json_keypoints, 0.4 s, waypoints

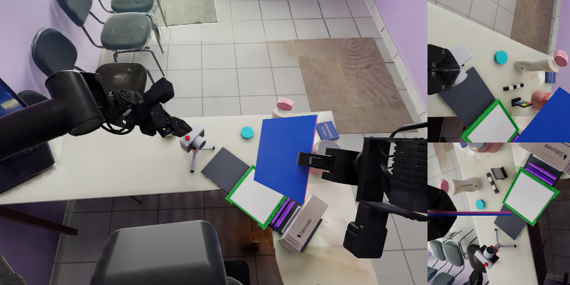R 292 -276 402, 48 23 -85, 5 96 28, 5. L 477 -2 218, 13 -63 -77, -98 -21 0, 0. Camera 81 -72 919, 45 -2 -89, -4 -100 0
{"right": {"points": [234.0, -303.5, 503.6, 291.4, -288.4, 398.6, 292.7, -264.4, 405.7]}, "left": {"points": [461.6, 73.8, 309.9, 467.6, -3.7, 217.9, 487.2, 0.4, 217.9]}}

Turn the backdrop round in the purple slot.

{"right": {"points": [233.6, -302.3, 510.5, 304.1, -279.1, 415.7, 300.0, -259.9, 419.4]}, "left": {"points": [461.4, 73.8, 309.7, 467.5, -3.7, 217.8, 487.1, 0.4, 217.8]}}
